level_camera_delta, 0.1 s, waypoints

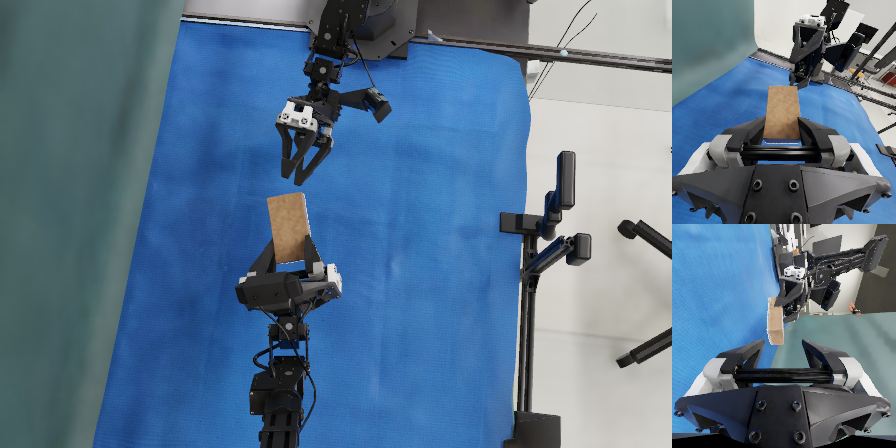R -61 1015 383, -26 25 -93, -20 -96 -20, 67. L -68 1048 276, -2 28 96, 97 -24 9, 46. Camera 1166, 0 96 28, 100 0 0

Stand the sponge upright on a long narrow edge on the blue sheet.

R491519463501499500501 L499501499500500501454
